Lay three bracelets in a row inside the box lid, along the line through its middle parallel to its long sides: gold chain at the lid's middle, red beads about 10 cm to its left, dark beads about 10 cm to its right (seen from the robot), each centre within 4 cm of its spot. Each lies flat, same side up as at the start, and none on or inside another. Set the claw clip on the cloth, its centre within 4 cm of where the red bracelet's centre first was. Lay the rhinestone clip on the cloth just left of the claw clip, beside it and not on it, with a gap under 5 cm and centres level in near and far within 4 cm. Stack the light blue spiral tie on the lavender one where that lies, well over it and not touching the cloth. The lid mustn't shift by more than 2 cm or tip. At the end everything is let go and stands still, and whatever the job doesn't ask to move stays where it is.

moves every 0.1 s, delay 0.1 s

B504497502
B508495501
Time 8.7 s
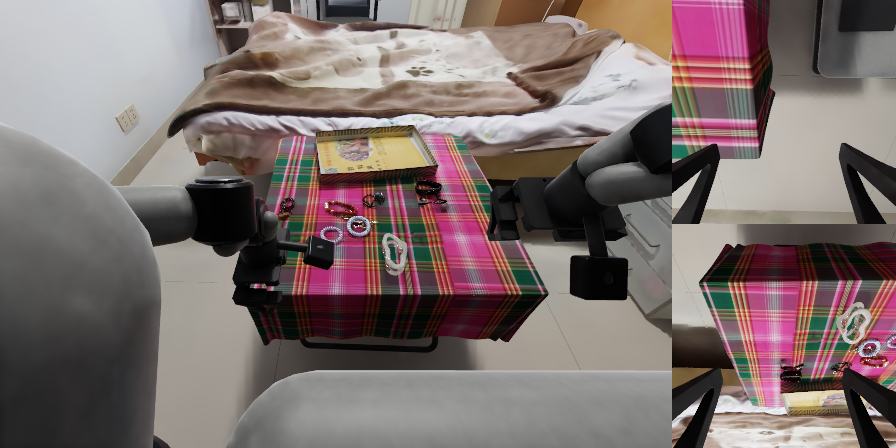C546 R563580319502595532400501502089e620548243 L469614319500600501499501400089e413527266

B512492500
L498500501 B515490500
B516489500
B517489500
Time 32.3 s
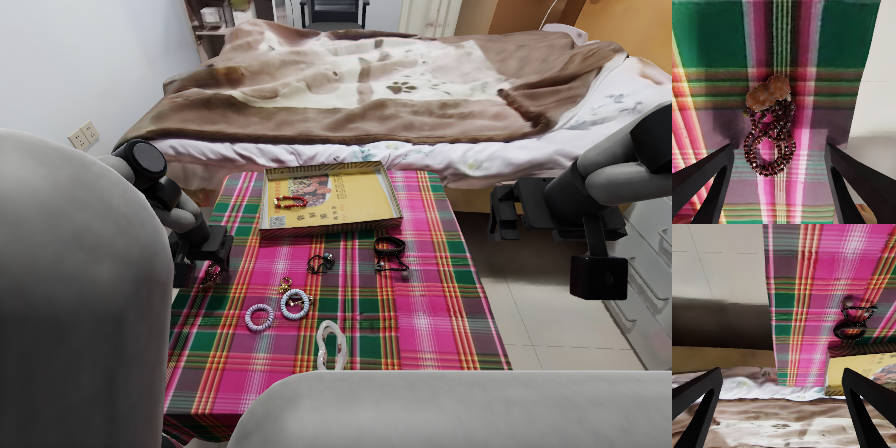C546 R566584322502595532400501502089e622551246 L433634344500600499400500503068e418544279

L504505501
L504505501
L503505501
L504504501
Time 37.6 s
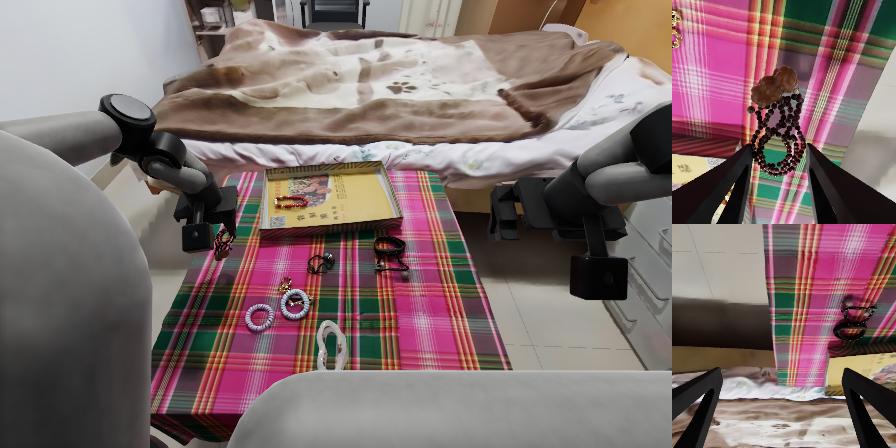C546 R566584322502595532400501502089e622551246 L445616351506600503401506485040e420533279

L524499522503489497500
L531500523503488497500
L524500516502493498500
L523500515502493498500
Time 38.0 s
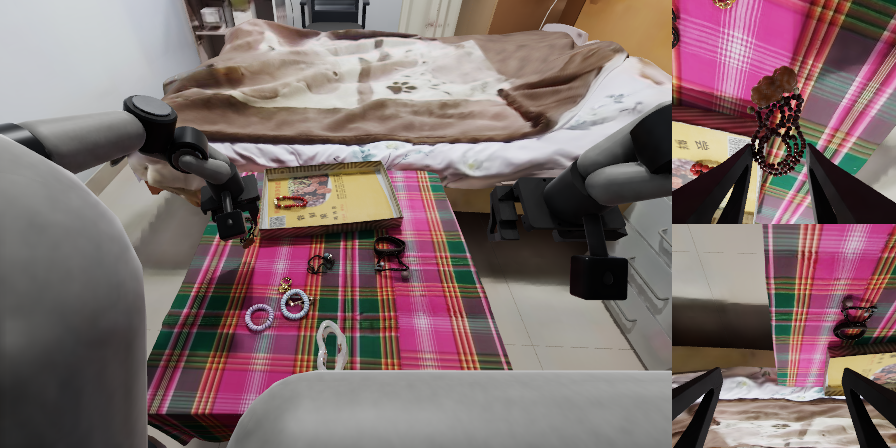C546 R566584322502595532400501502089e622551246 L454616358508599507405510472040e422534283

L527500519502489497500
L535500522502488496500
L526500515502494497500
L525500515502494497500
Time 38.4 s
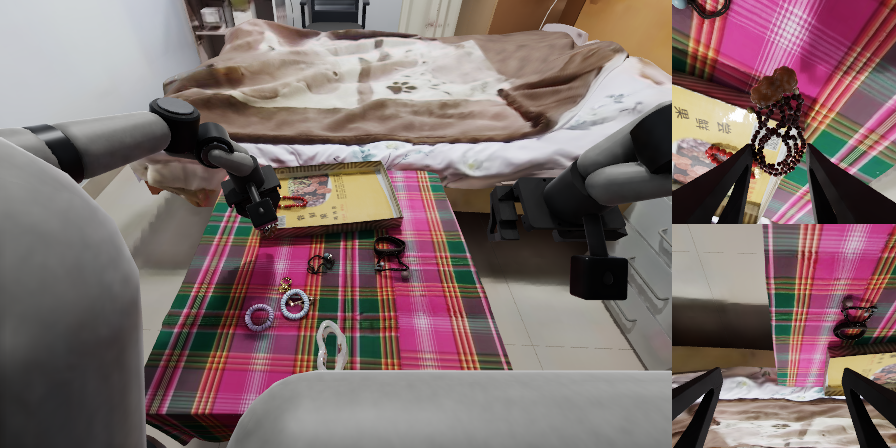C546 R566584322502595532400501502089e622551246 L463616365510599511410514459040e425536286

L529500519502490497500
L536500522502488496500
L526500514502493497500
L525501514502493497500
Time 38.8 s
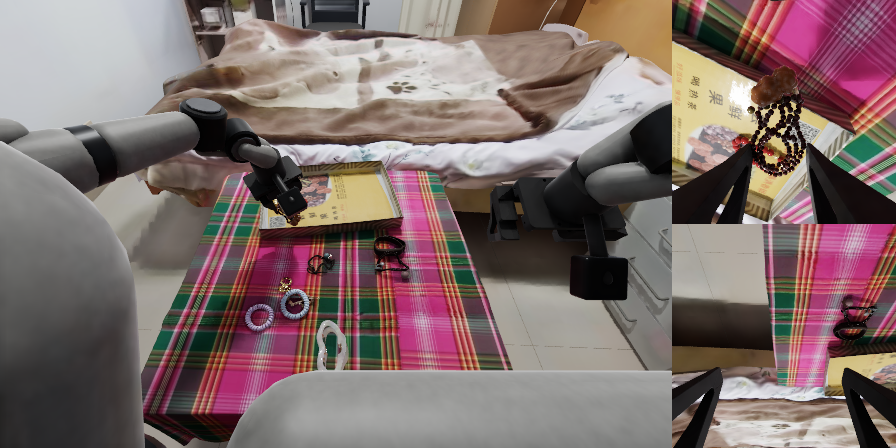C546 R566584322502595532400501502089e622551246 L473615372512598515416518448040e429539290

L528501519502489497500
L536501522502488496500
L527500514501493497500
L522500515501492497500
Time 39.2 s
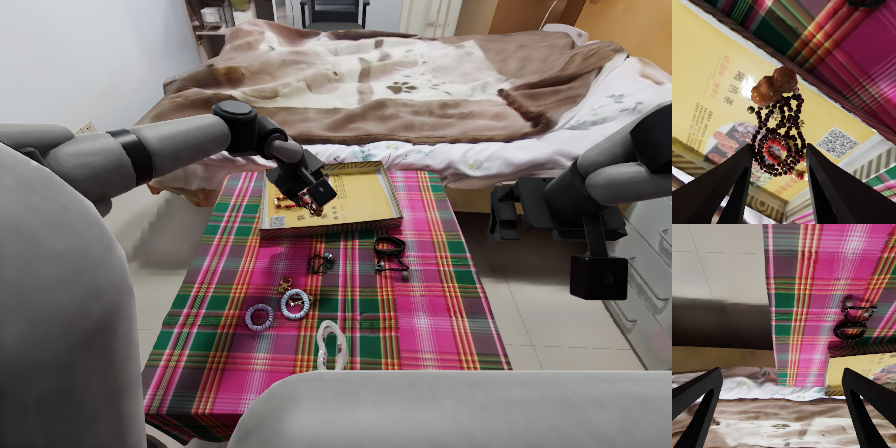C546 R566584322502595532400501502089e622551246 L484615378513597519424523439040e433542294

L524500520502489497500
L532500523503488496500
L527501514501493497500
L524501515501492497500
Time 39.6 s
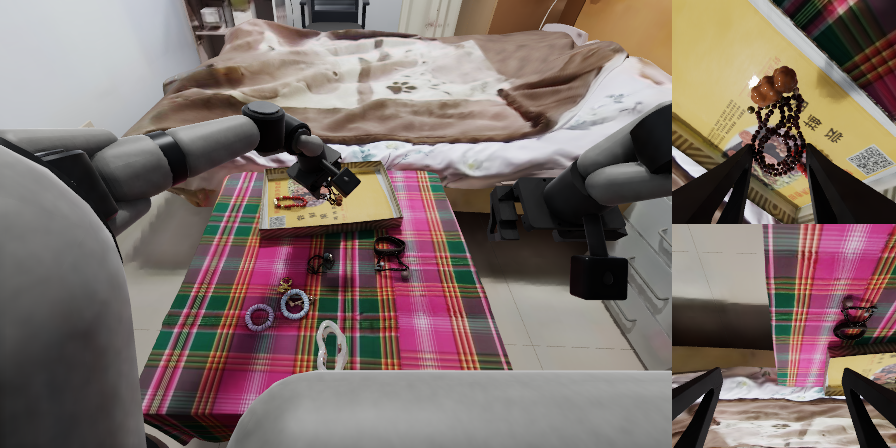C546 R566584322502595532400501502089e622551246 L493615385515596523433527431040e439546298

L524501520502488497500
L532500522503488497500
L527500513502493497500
L525502514501492497500
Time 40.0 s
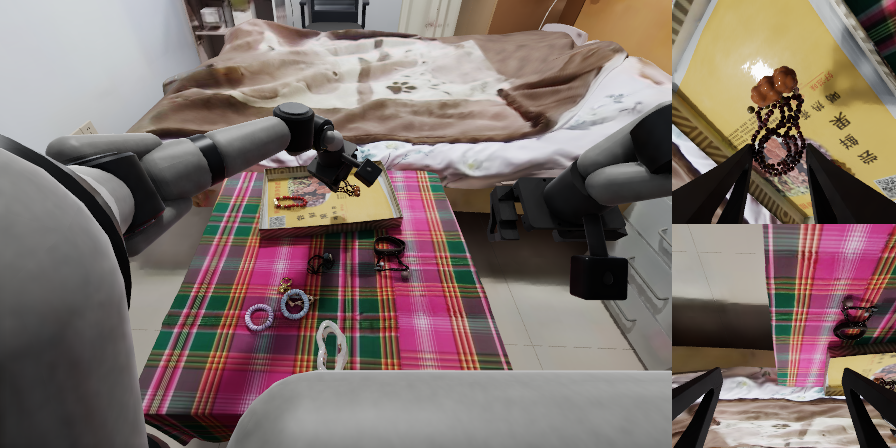C546 R566584322502595532400501502089e622551246 L503615392515595528444531423040e447549303

L524506520502489497500
L531507522502488497500
L528504512501493497500
L519510508502494497500
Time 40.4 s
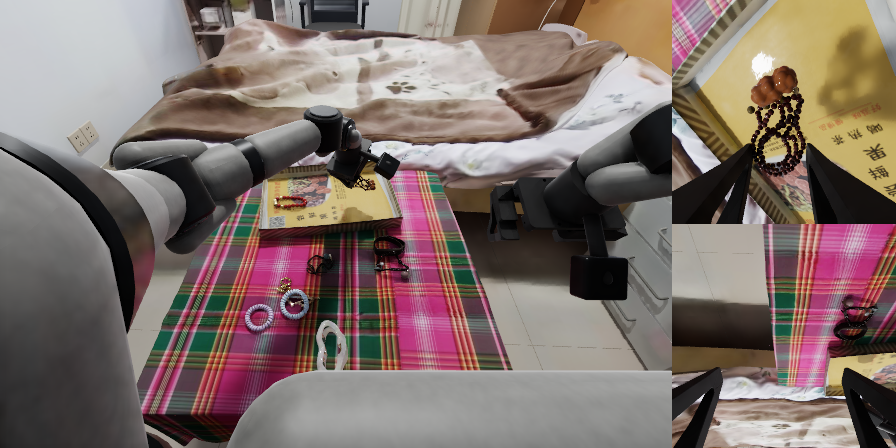C546 R566584322502595532400501502089e622551246 L511617398513594531456534417040e457553306

L510517509503492497500
L506524507501491498500
L509519504500494498500
L510511505501495498500
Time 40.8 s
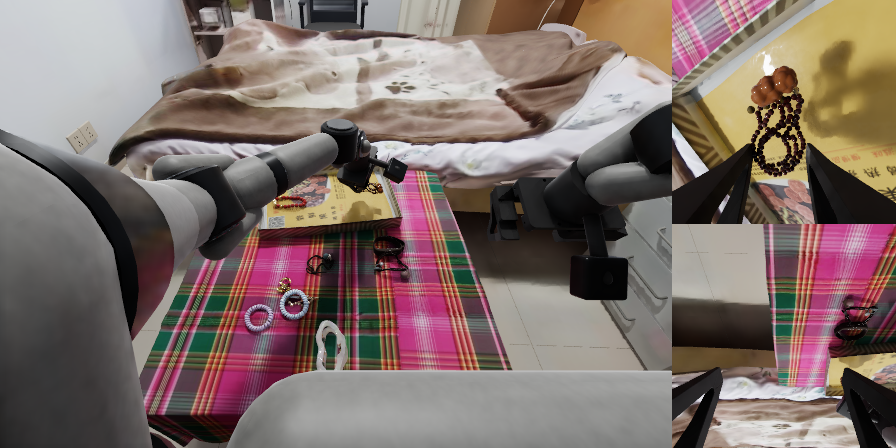C546 R566584322502595532400501502089e622551246 L515624401513593534465536414040e463557308

L507506504502496498500
L504506503
L501508501
L501507501
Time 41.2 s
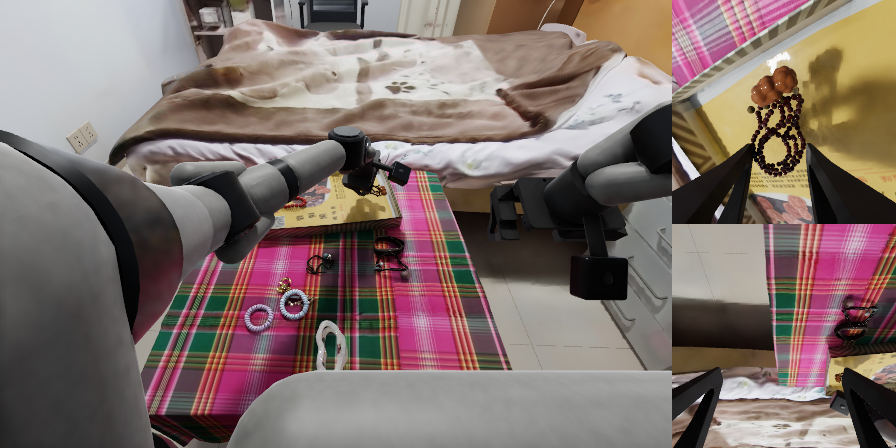C546 R566584322502595532400501502089e622551246 L517627402513593536469538413040e466559308

L501506501
L501505502
L501505501
L502505501
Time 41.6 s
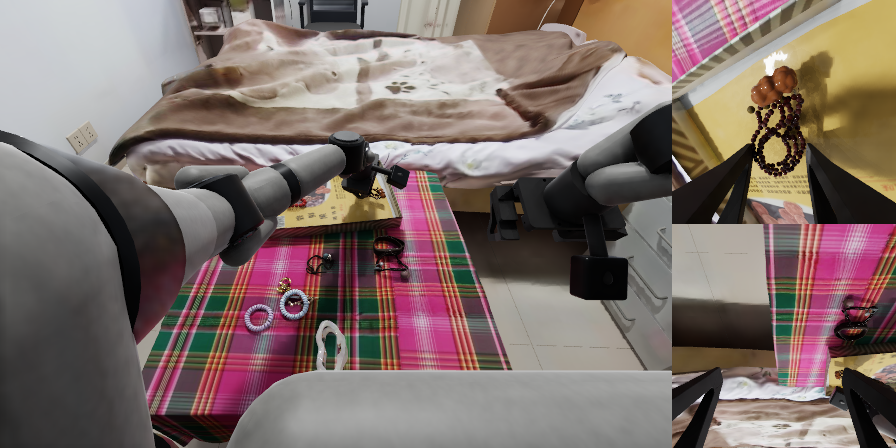C546 R566584322502595532400501502089e622551246 L516629402513593536469538413040e467560308

L502504501
L502502501500500500516
L502500501500500500516
L502500501500500500511
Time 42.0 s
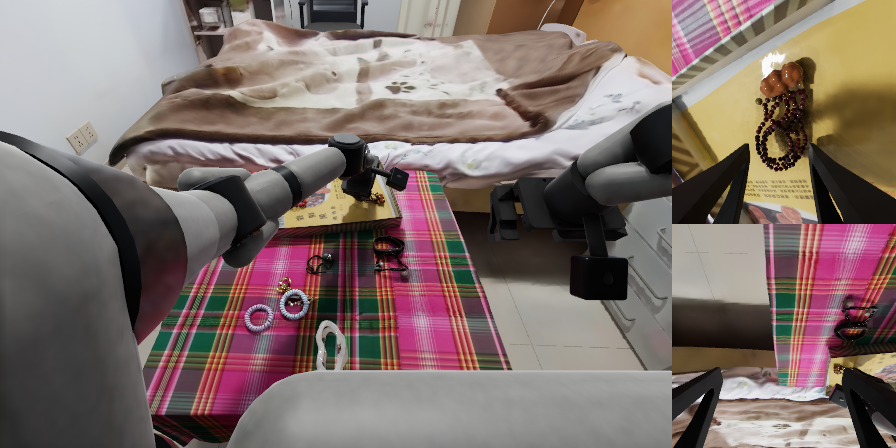C546 R566584322502595532400501502089e622551246 L516630402512593536469538413048e468560308

L502500501
hold
hold
hold
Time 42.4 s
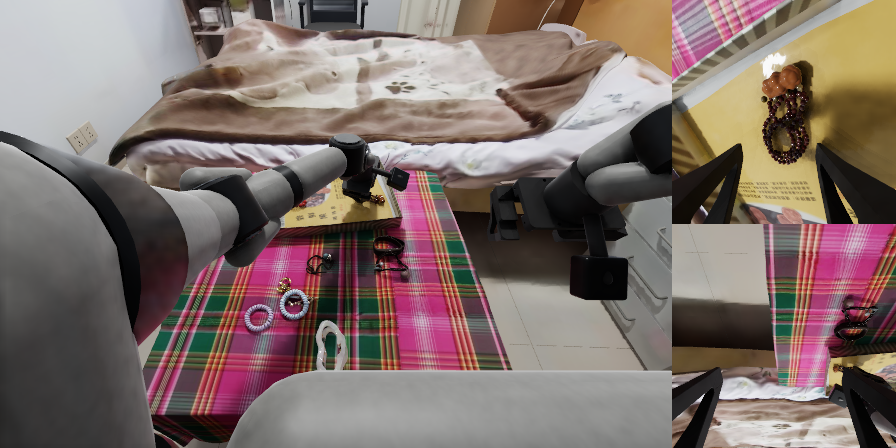C546 R566584322502595532400501502089e622551246 L517630402512593535469538413054e468560308

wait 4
L500492500
L500485500
L498473496500505501518
L494467493500509503518
L486473484499514504511
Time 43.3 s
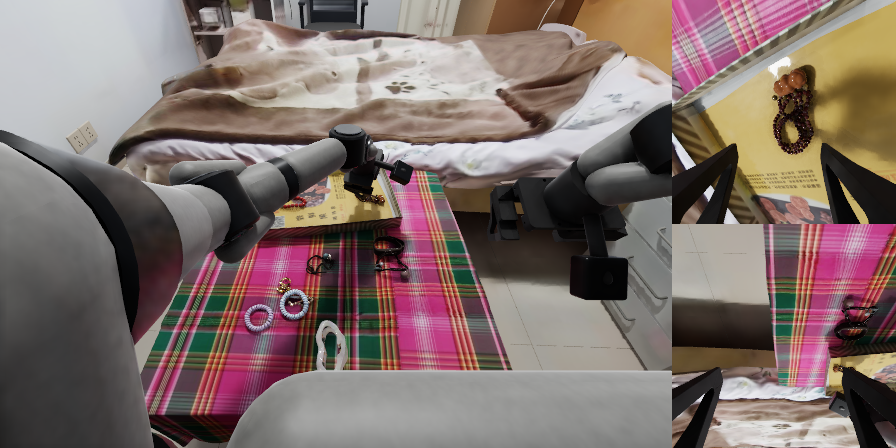C546 R566584322502595532400501502089e622551246 L518623401514593535465537414066e465558308

L481482475498517505500
L477493468498518506500
L475500467498517506500
L477502466497517505500
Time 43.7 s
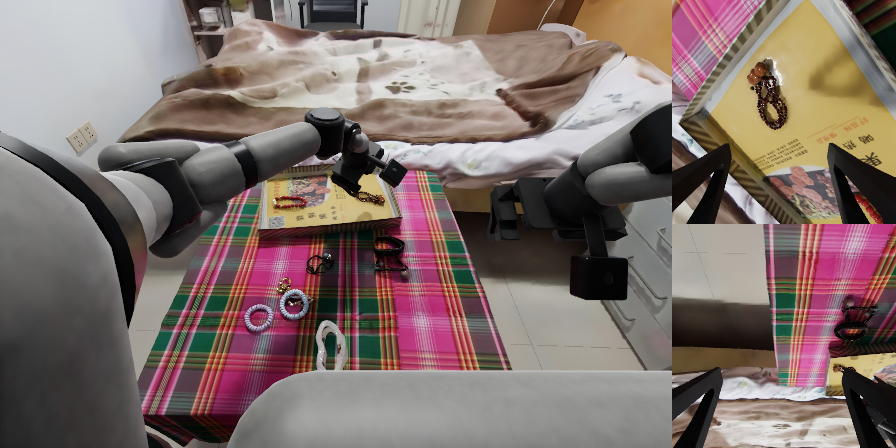C546 R566584322502595532400501502089e622551246 L513616391517594530443534425072e451552304

L478502466497517505500
L479500467498517505500
L480500466498518506500
L480500466498518505500
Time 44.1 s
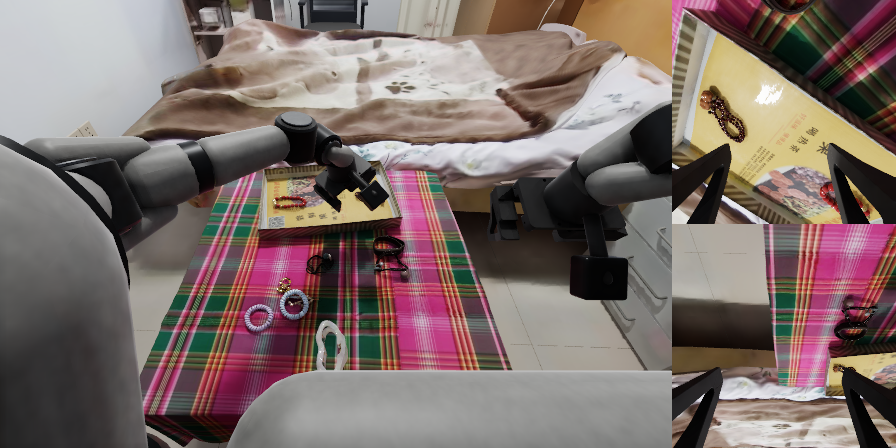C546 R566584322502595532400501502089e622551246 L506617378517596522423527442072e441547299

L480500466498518505500
L480500467498517505500
L481500467498517505500
L482499467499518504500
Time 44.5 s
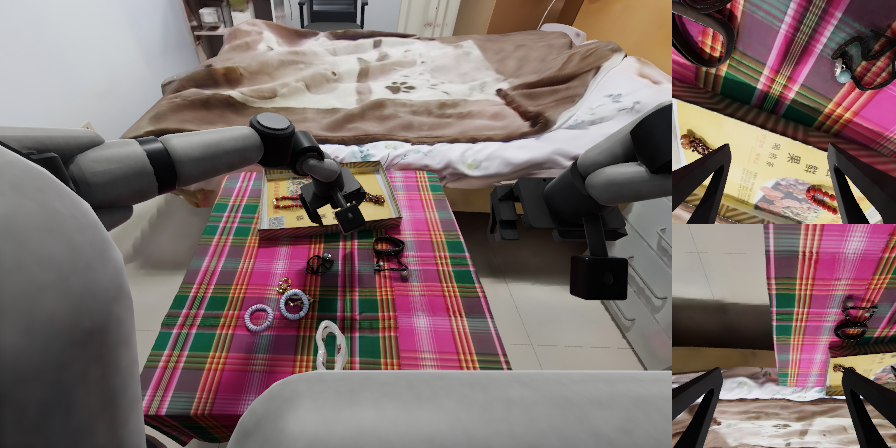C546 R566584322502595532400501502089e622551246 L499617364515598515409520463072e433542294

L481500466499518505500
L481500466498518505500
L482500466498518505500
L482499467498518504500
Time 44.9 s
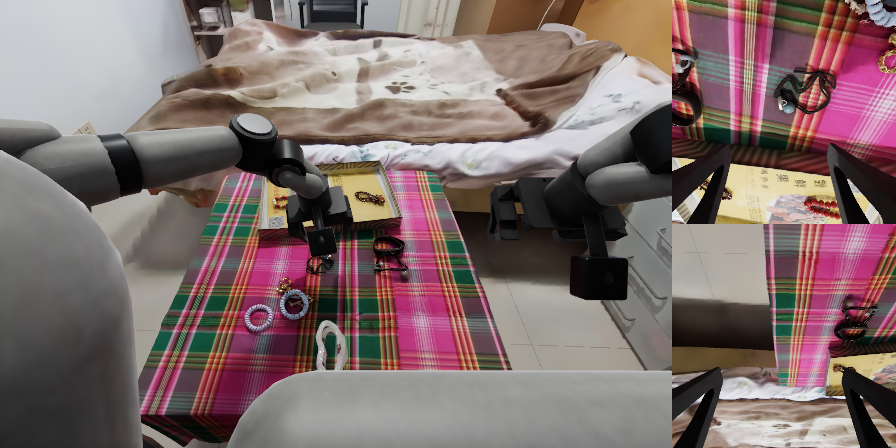C546 R566584322502595532400501502089e622551246 L493617351512599509402513488072e428537289

L482500465498518504500
L481501466498517505500
L483502466498517505500
L490501479499510502500
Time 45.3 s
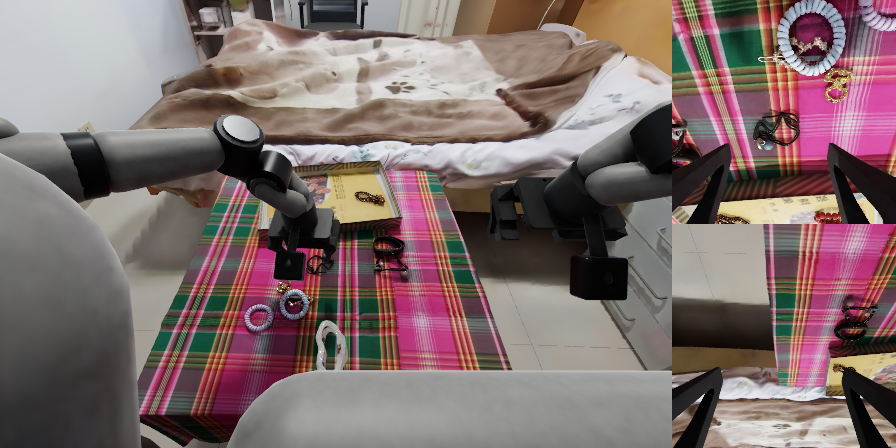C546 R566584322502595532400501502089e622551246 L486618338507600505401506514072e425534284

L492503482499509502500
L491504481498510502500
L492505478498510502500
L493504484499507502500
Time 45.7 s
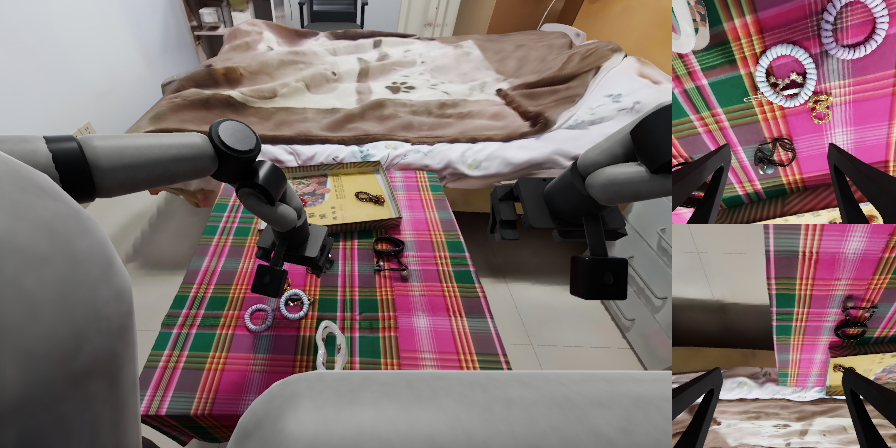C546 R566584322502595532400501502089e622551246 L482618331504600503404503529072e423532282

L495506485498506501500
L496506487498505501500
L496505488498504501500
L498504489499504500500
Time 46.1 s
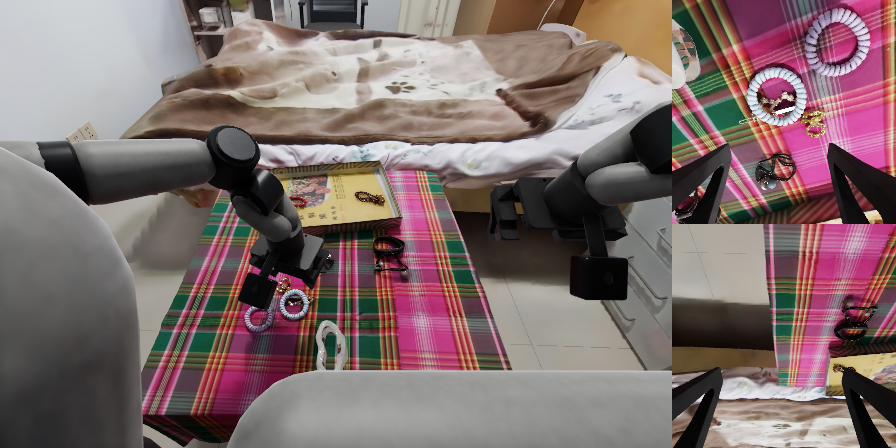C546 R566584322502595532400501502089e622551246 L480620327502600502407501536072e422532281

L498504491499503500500
L498504490499503500500
L498504491499503501500
L498504490498503500500
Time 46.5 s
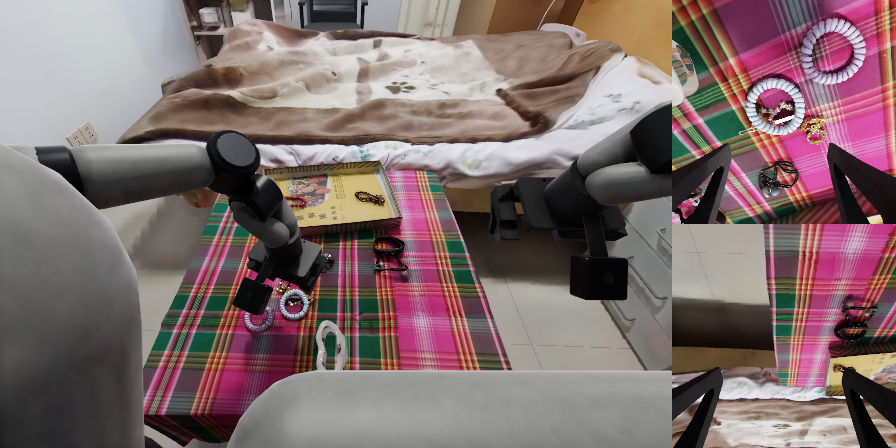C546 R566584322502595532400501502089e622551246 L479621325501600502408500540072e422533280

L498503492
L500502494
L500501496
L500500496
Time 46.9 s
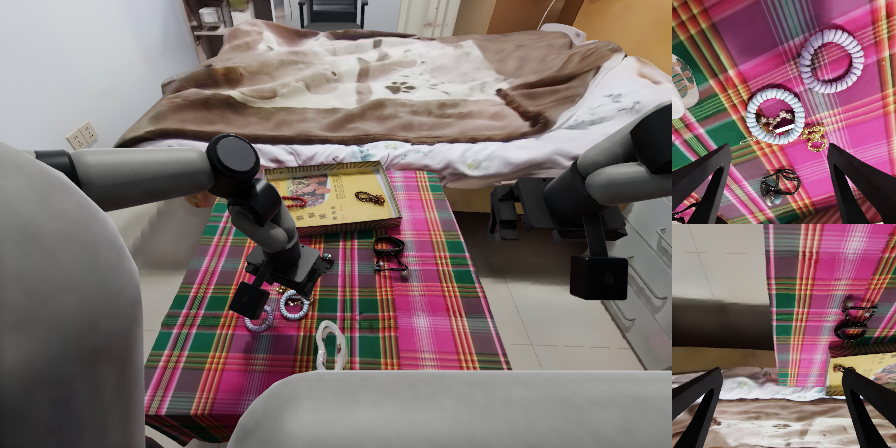C546 R566584322502595532400501502089e622551246 L479622324501600501409500542072e422533280

L501500496
L501500497
L501501497
L500501498
L500501498
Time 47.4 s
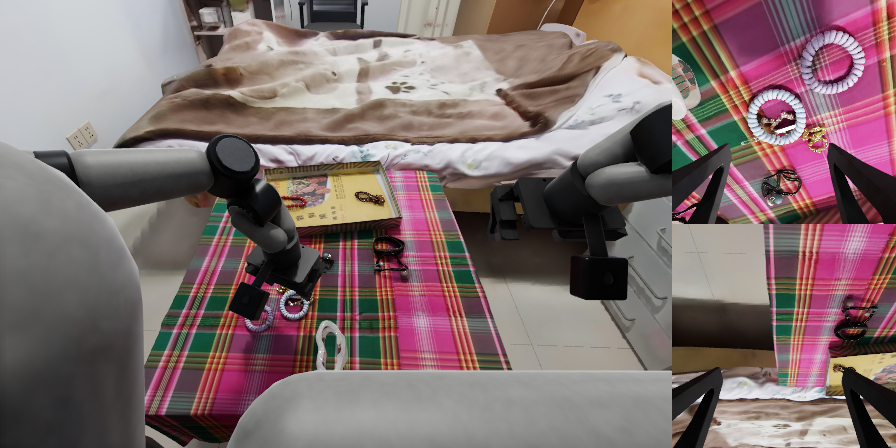C546 R566584322502595532400501502089e622551246 L479622324501600501409501542072e421533280

hold
hold
L500509500504500501500
L500517501508500502500
L500514498505500501500
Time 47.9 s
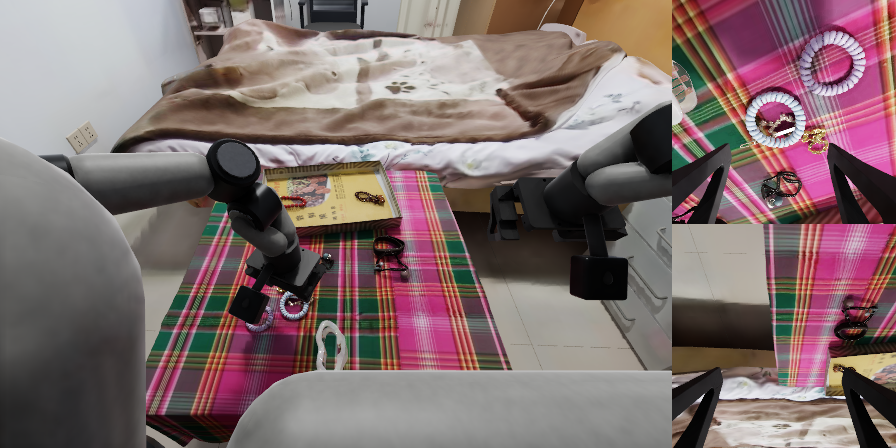C546 R566584322502595532400501502089e622551246 L479624323500600504410498543072e421534279

L500511499504500500500
L499511504506499501500
L500512502505499501500
L500511500503500500500
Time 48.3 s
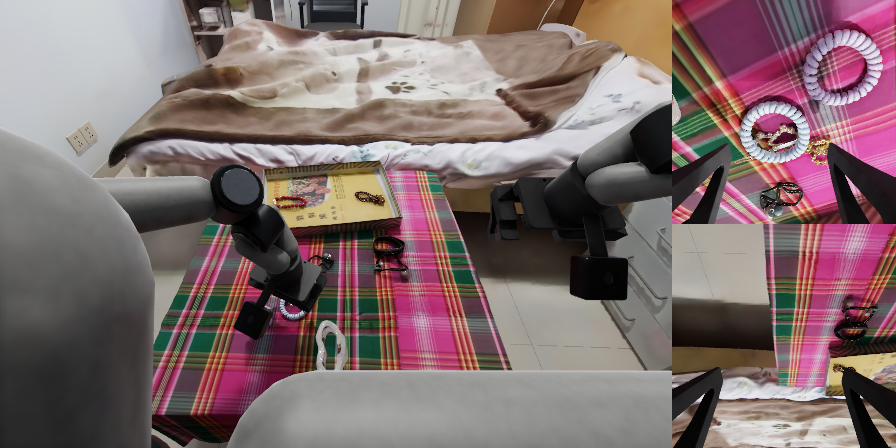C546 R566584322502595532400501502089e622551246 L479629323499599511410495543072e420536277

L499508502503500500500
L500505501
L501504500
L501504502
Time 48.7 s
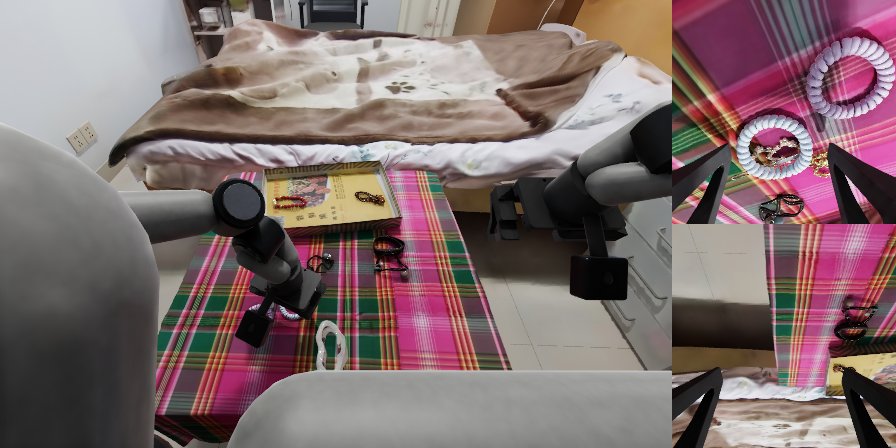C546 R566584322502595532400501502089e622551246 L479632323499599513410493543072e419538277

L500505502
L500506502
L501506502
L501504502
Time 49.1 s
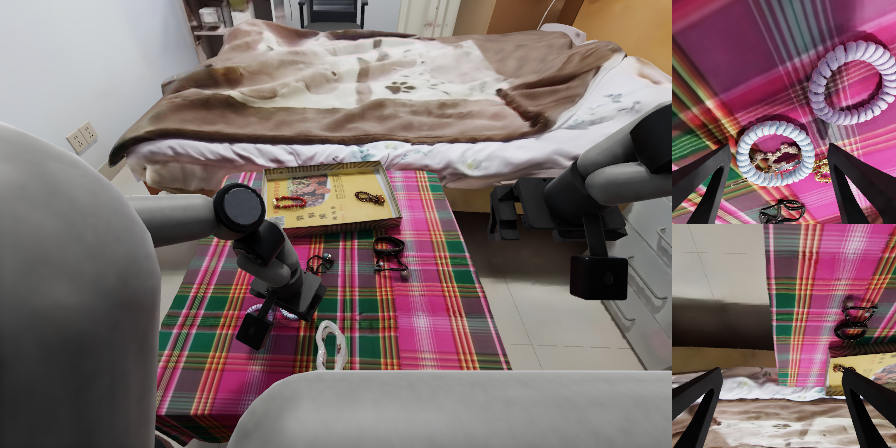C546 R566584322502595532400501502089e622551246 L479634322499599513410493543072e419539277

L501502503
L500501504
L500501504
L500501504
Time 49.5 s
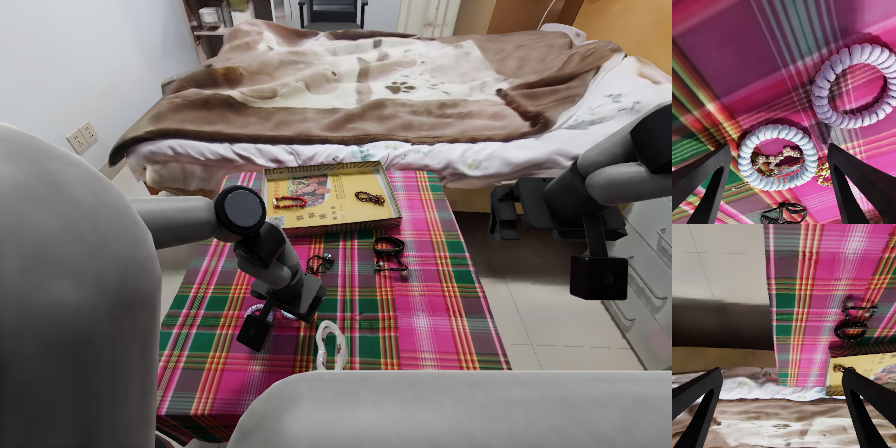C546 R566584322502595532400501502089e622551246 L479634322499599513410493543072e419540277

L500501503
L500501502
hold
hold
hold
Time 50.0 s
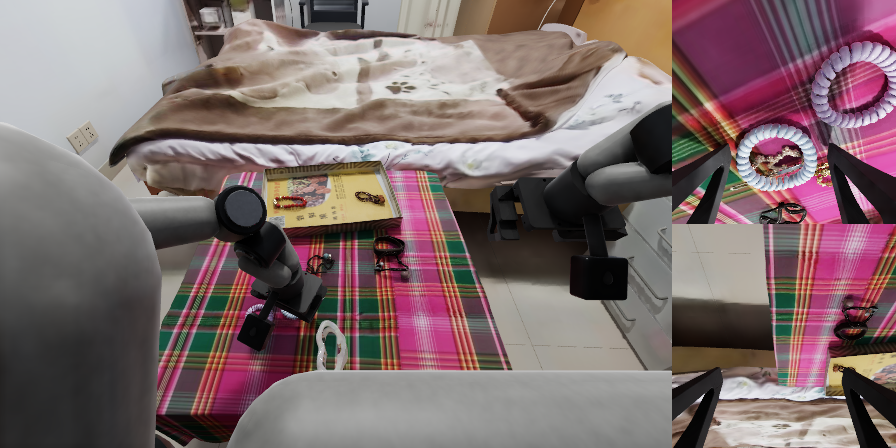C546 R566584322501595532400501502089e622551246 L479634323499599513410494543072e419540277

hold
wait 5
L499500502501499501495
L499500501501499501495
L499500500500500500490
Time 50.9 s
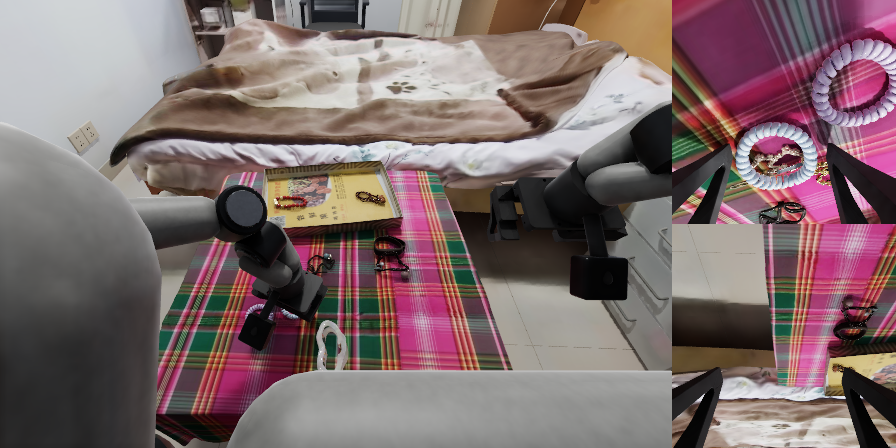C546 R566584322502595532400501502089e622551246 L479634323499599514410493542069e420540277

L499500499500500500490
L499500499500500500490
L499500499500500500490
L500500499500500500490
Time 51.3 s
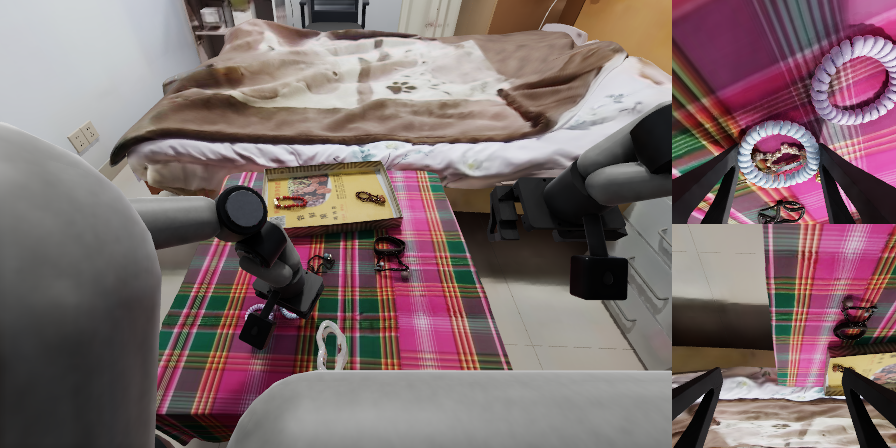C546 R566584322502595532400501502089e622551246 L479634323499599515410493542057e420540277

L500500499500500500495
L500501499500500500495
L499497499500500500495
L499493499500500500505
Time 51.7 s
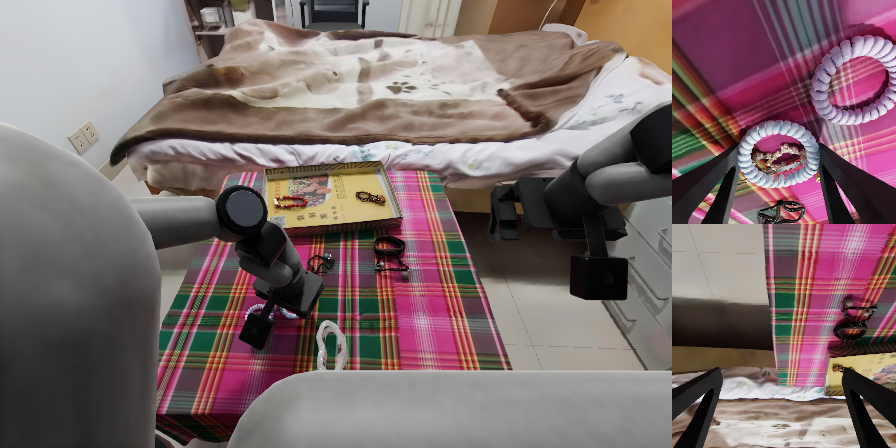C546 R566584322502595532400501502089e622551246 L479634323499599515410493542056e419539277

L500485499
L502478500
L501476501
L500478501
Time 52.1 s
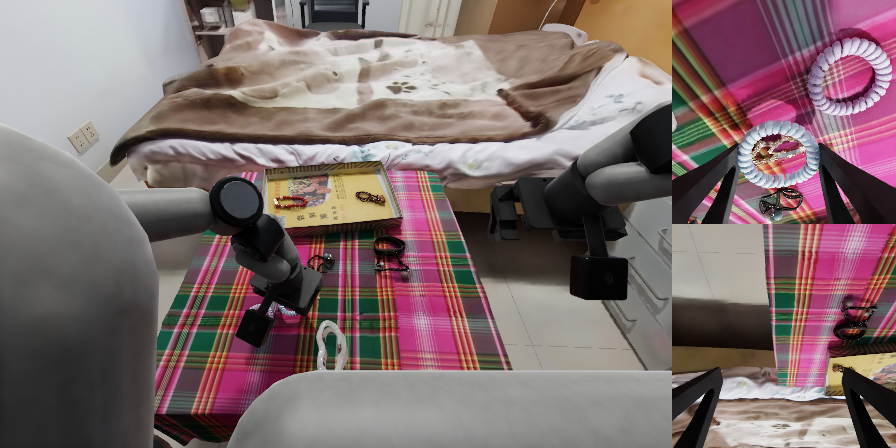C546 R566584322502595532400501502089e622551246 L479629322500599514409494542056e419537276

L500486502
L500493503
L500497501
L500498500
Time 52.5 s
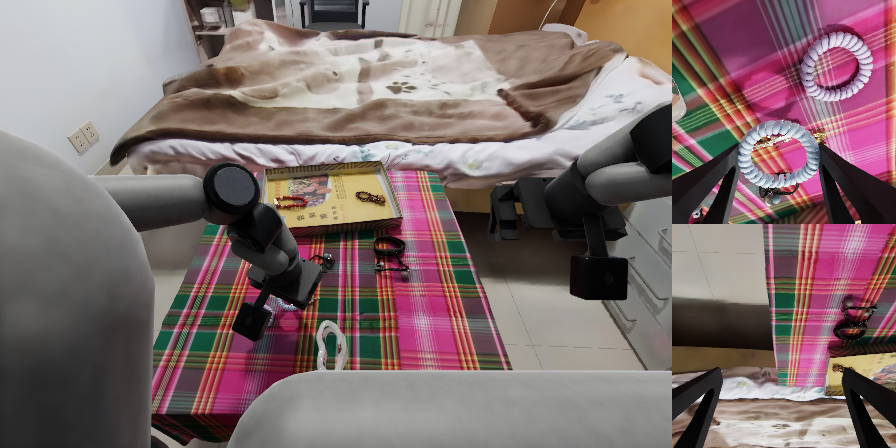C546 R566584322502595532400501502089e622551246 L479625323499599514409493542056e419534275

L501498500
L501498500
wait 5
L492499497497494500500
L483498494495488499500
L476498494494484498500
L472499495494482499500
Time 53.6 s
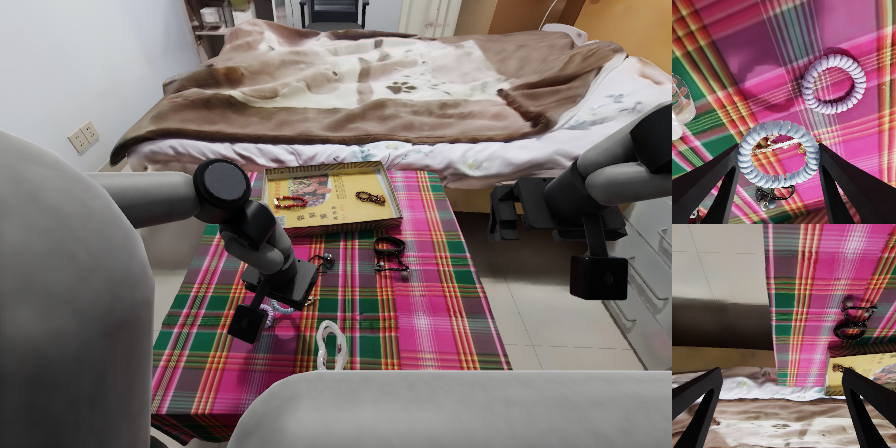C546 R566584322502595532400501502089e622551246 L476624320500600508406497534056e418532273

L482500498497488499500
L485501498498490500500
L486502496496489499500
L483502496496489499500
